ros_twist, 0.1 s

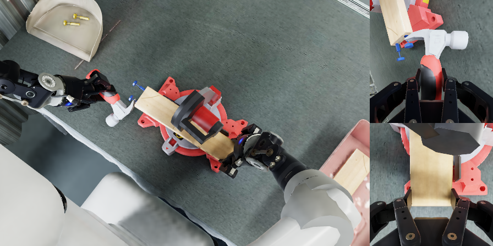R 399 -141 66, 0 34 -94, 100 4 1, 61. L 346 210 91, 53 -31 -79, -72 33 -61, 37. Camera 138 -179 1102, 24 16 -96, 56 -83 0

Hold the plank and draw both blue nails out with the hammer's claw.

right_twist: {linear: {x: 0.000, y: 0.000, z: 0.000}, angular: {x: 0.01, y: -0.01, z: -0.02}}
right_gripper: {position: 0.020}
left_twist: {linear: {x: 0.001, y: 0.021, z: 0.001}, angular: {x: 0.00, y: 0.00, z: 0.00}}
left_gripper: {position: 0.000}
